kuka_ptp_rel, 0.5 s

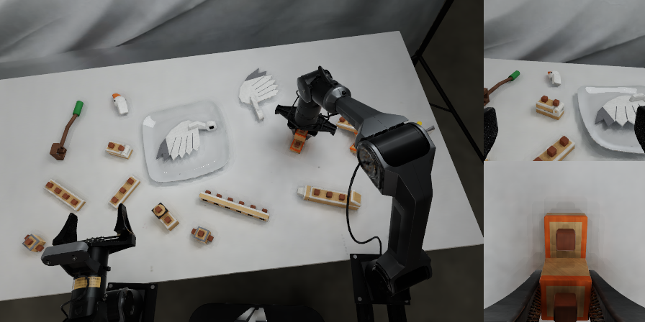R joints 16 123 -86 0 59 48, 396 -185 38, 1 1 -100, -53 -85 -1, 31. L joints 9 -1 0 -1 16 -1, 180 306 193, 99 4 -16, 4 -100 4, 100. Camera -20 -13 840, 40 1 -92, -11 -99 -6

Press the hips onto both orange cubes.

R: PTP_REL {A1 -0.03, A2 0.24, A3 -0.45, A4 0.05, A5 0.46, A6 0.10}
R: GRIP(55.5)
